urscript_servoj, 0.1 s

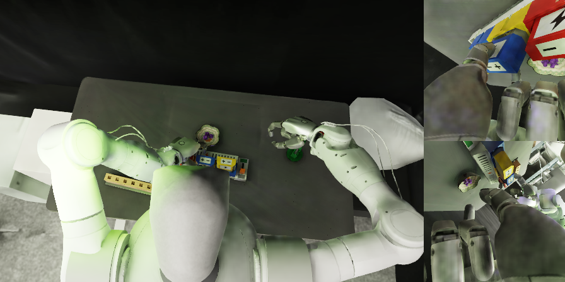R joints 109 -75 -36 94 -74 7 29, 424 -263 190, -10 57 -82, -99 -17 1, 20, tips -49 -76 197, -46 -102 196, -29 -73 101, -9 -77 96, 10 -85 87. L joints 126 -12 -65 116 -41 -39 -18, 366 -5 118, -6 -33 -94, 99 -13 -1, 47, tips -50 68 198, -49 126 197, -23 80 98, -2 81 92, 15 86 84. Camera 33 -36 1199, 35 -1 -94, 1 -100 1
servoj([1.8988, -1.3035, -0.6227, 1.6447, -1.2966, 0.1272, 0.5092]) # right
rq_move(200) # right
set_thumb([-0.049, -0.076, 0.197]) # right
set_index([-0.046, -0.102, 0.196]) # right
set_middle([-0.029, -0.073, 0.101]) # right
set_ring([-0.009, -0.077, 0.096]) # right
set_little([0.010, -0.085, 0.087]) # right
servoj([2.1998, -0.2173, -1.1278, 2.0282, -0.7086, -0.6797, -0.3113]) # left
rq_move(128) # left
set_thumb([-0.050, 0.068, 0.198]) # left
set_index([-0.049, 0.126, 0.197]) # left
set_middle([-0.023, 0.080, 0.098]) # left
set_ring([-0.002, 0.081, 0.092]) # left
set_little([0.015, 0.086, 0.084]) # left

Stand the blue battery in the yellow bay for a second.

rq_move(194) # right
set_thumb([-0.049, -0.077, 0.197]) # right
set_index([-0.046, -0.102, 0.195]) # right
rq_move(114) # left
set_thumb([-0.051, 0.067, 0.198]) # left
set_index([-0.049, 0.127, 0.197]) # left
